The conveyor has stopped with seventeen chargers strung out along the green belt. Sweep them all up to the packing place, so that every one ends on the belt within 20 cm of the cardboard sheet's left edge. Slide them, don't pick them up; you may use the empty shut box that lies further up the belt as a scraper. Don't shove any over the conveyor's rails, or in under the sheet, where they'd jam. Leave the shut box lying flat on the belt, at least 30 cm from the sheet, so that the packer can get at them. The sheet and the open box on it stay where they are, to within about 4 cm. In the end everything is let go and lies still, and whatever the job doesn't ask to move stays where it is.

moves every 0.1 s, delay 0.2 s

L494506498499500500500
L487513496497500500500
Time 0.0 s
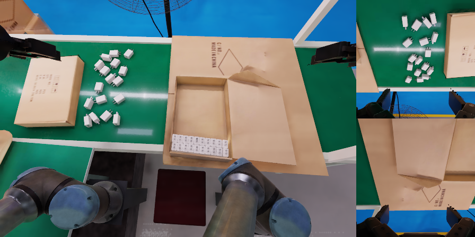C568 R590589323500587548400497505088 L409589330502588548400499506088

L470529491494499500500
L459540487491498500500
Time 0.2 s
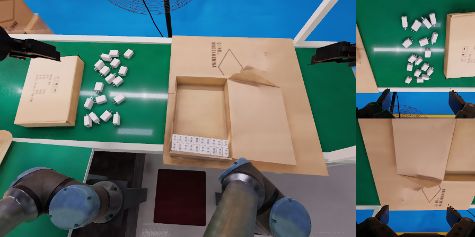C568 R590589323500587548400497505088 L408591330502588548400499506088

L447552483489498500500
L444555482488498500500
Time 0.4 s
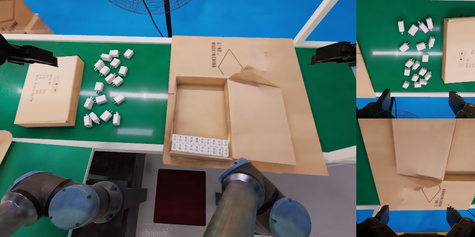C568 R590589323500587548400497505088 L402596328502590544400500506088

L441558481487499500500
L441557481487498500500
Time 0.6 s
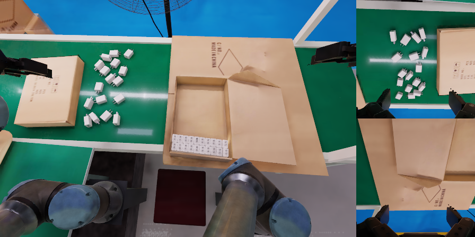C568 R590589323500587548400497505088 L395603326502592539400500504088

L441557481487498500500
L441558481488498500500
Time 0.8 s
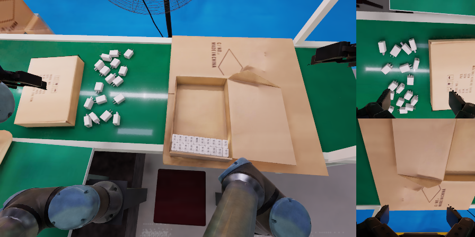C568 R590589323500587548400497505088 L382616322501596530400500503088

L442558480488499500500
L442558480488498500500
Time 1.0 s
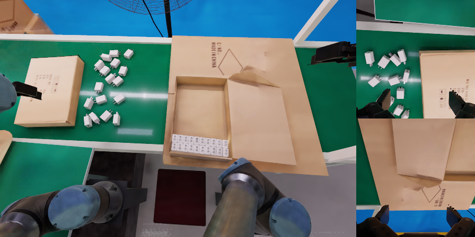C568 R590589323500587548400497505088 L371627319501598522400500502088

L445554481488498500500
L448550483489498500500
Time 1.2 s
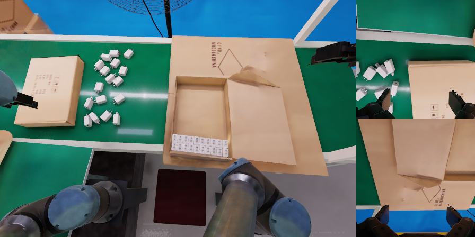C568 R590589323500587548400497505088 L360637315500599514400500501088

L462536488492499500500
L473524492495499500500
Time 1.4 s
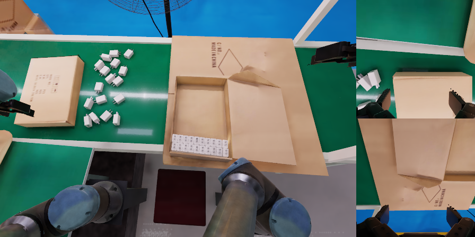C568 R590589323500587548400497505088 L350647312500600507400500500088

L488510497
L494504499
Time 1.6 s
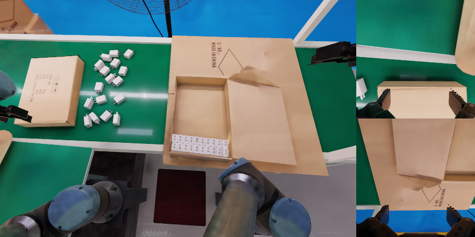C568 R590589323500587548400497505088 L343654310500600502400500499088

hold
hold
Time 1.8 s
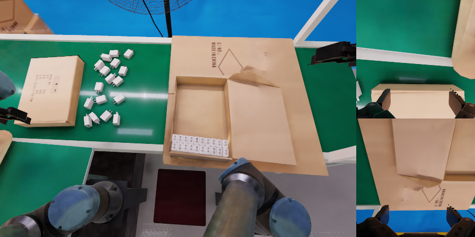C568 R590589323500587548400497505088 L341656309500600500400500499088

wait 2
L500508500
L500517501
L501535500
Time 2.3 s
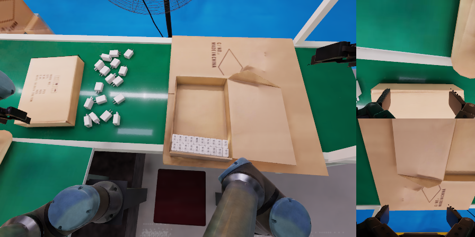C568 R590589323500587548400497505088 L341656309500600500400500499088

L502546501
L502553500
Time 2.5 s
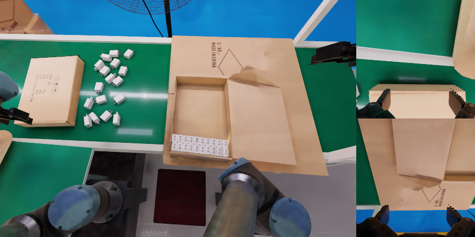C568 R590589323500587548400497505088 L341659309500600501400500499088

L502554501499500501500
L502547500
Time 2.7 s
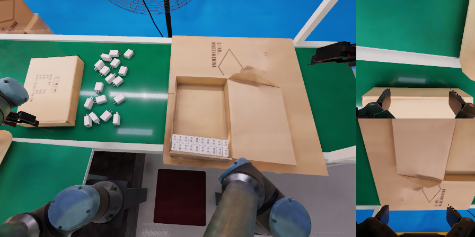C568 R590589323500587548400497505088 L341668310500600501400500499088

L502541500
L501525506
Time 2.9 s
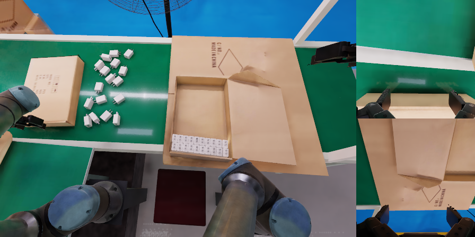C568 R590589323500587548400497505088 L341675310500600501400500499088

L501515513
L494504519
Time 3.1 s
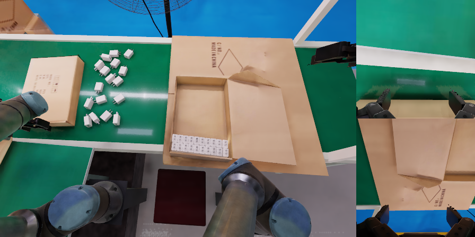C568 R590589323500587548400497505088 L342683310499600500400499499088

L486501520
L473500523500502500500
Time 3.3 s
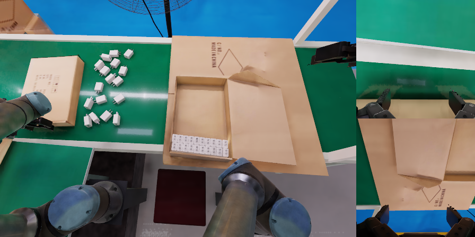C568 R590589323500587548400497505088 L342687313499600500400499499088

L466500524500504500500
L461501526500505500500
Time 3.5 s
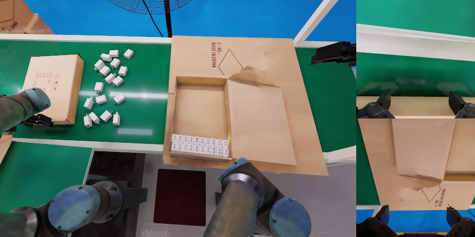C568 R590589323500587548400497505088 L338687317499600500400499499088

L461500526500505499500
L461501527500505499500
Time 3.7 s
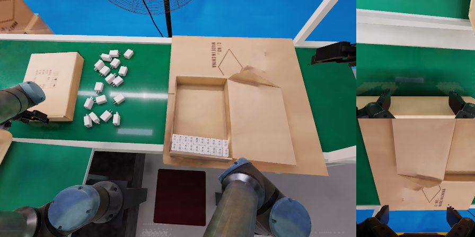C568 R590589323500587548400497505088 L332687322499600500400499502088

L462500528500505500500
L472501534500505500500
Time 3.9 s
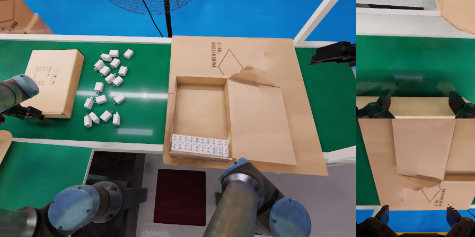C568 R590589323500587548400497505088 L325687327499600500400499505088

L482501541500505500500
L494501546500503500500
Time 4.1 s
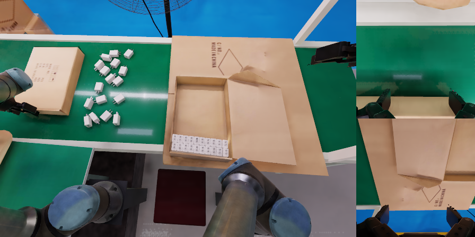C568 R590589323500587548400497505088 L319687331499600500400499507088

L500501547
L503500538
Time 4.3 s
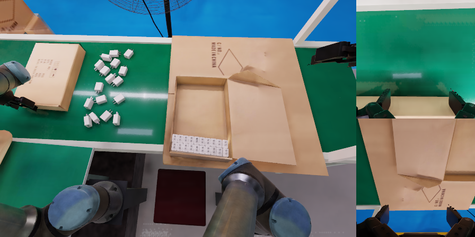C568 R590589323500587548400497505088 L315687340499600500401499511088

L502501529
L501491512
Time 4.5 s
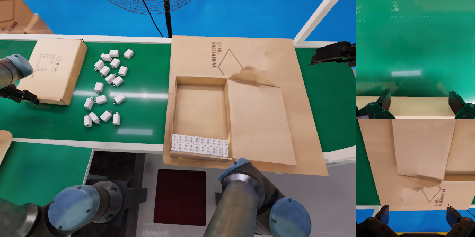C568 R590589323500587548400497505088 L315687348499600501401499511088

L501483503
L499466498
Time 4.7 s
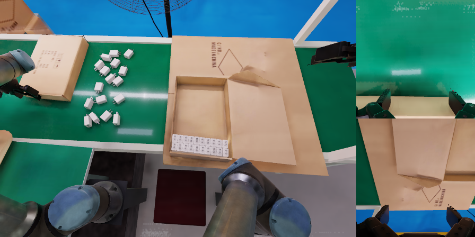C568 R590589323500587548400497505088 L315687352499600500401499511088

L497455499
L489464515501482501500
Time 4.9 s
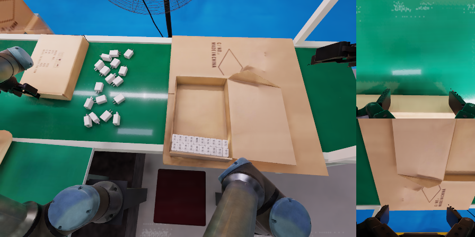C568 R590589323500587548400497505088 L315683353499600500401499512088

L484481530503464502500
L478498544504452503500
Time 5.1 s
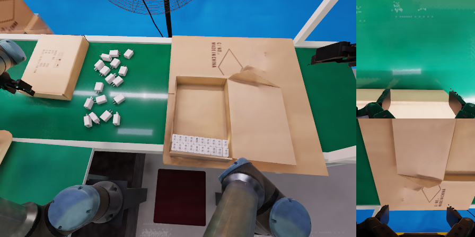C568 R590589323500587548400497505088 L315677353499600500401499512088

L478502546504453504500
L477504548504454504500
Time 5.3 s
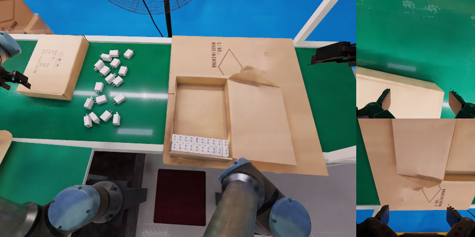C568 R590589323500587548400497505088 L312672358498600501400498491088

L478504547504454504500
L478504547504454503500
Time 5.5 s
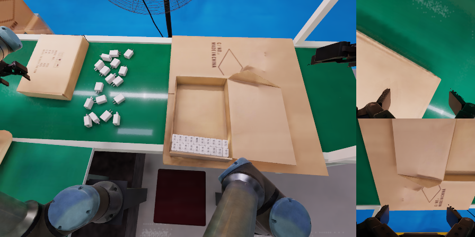C568 R590589323500587548400497505088 L307672369494600503411496455088

L478504547504454503500
L477504547504454503500
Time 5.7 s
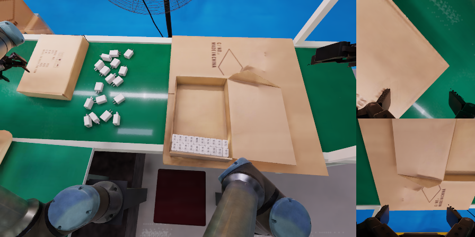C568 R590589323500587548400497505088 L304673375491600504423495436088

L478504546504454504500
L482503537503463503500
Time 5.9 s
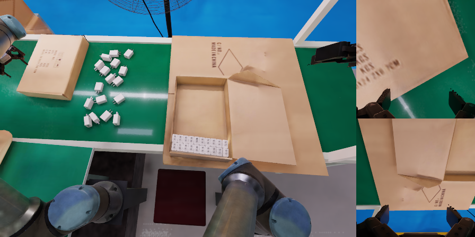C568 R590589323500587548400497505088 L298674386487599503451496413088

L487504528502472502500
L494503513501486501500
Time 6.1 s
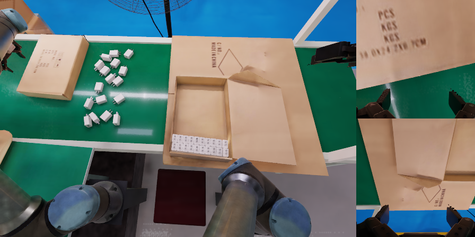C568 R590589323500587548400497505088 L294674395484599502478498402088

L498502506500494500500
hold
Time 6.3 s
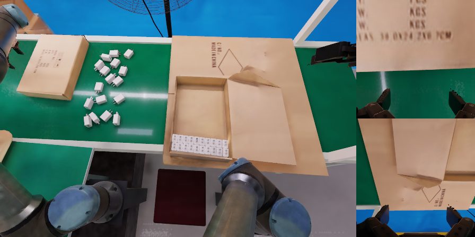C568 R590589323500587548400497505088 L292674398483599500491499400088

hold
hold
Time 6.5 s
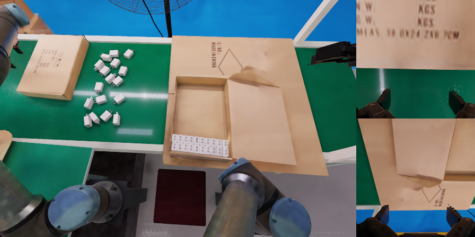C568 R590589323500587548400497505088 L292675400483598500497499400088

hold
hold
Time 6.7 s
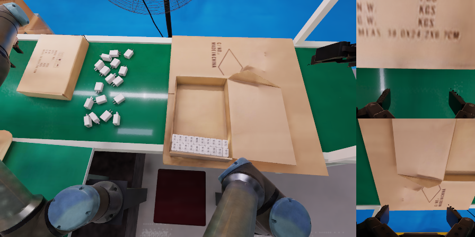C568 R590589323500587548400497505088 L292674400483599500496499400088

L500509499
L500518499500501500500
L500529500
L500535500501501501500
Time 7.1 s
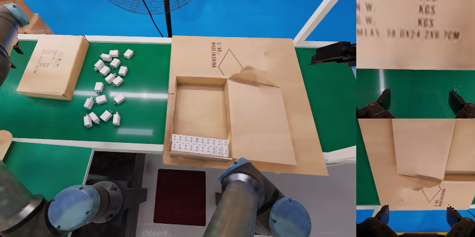C568 R590589323500587548400497505088 L292675400483599500496499400088

L504529500
L509520500
